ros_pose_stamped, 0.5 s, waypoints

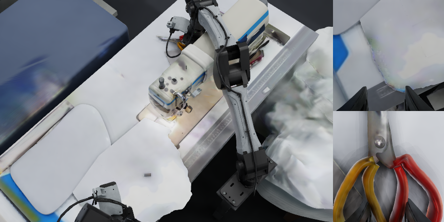R 490 -425 16, 18 0 -98, 44 -89 9, 35. L 177 213 180, 46 -5 -88, -40 -90 -16, 39. Camera -27 206 1128, 31 -30 -90, -70 -72 0
right_pose: {position: {x: 0.4895, y: -0.4245, z: 0.0158}, orientation: {x: 0.969, y: 0.231, z: 0.090, w: 0.024}}
right_gripper: {position: 0.0352}
left_pose: {position: {x: 0.1765, y: 0.2131, z: 0.1804}, orientation: {x: -0.946, y: 0.217, z: -0.238, w: 0.029}}
left_gripper: {position: 0.0393}

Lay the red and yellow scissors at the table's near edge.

right_pose: {position: {x: 0.4967, y: -0.4278, z: 0.0709}, orientation: {x: 0.962, y: 0.231, z: 0.126, w: 0.069}}
right_gripper: {position: 0.0118}
left_pose: {position: {x: 0.1766, y: 0.2131, z: 0.1805}, orientation: {x: -0.946, y: 0.217, z: -0.239, w: 0.030}}
left_gripper: {position: 0.0398}
